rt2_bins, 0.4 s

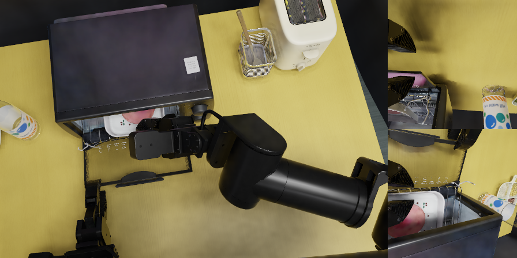R 377 132 135, 33 56 -76, 94 -11 32, 19. L 284 268 57, 82 -3 -57, 57 -2 82, 37. Camera 162 57 977, 24 -5 -97, -19 -98 0

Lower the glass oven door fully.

0 121 85 129 138 127 91 207 132 128 132 128 126 128 167
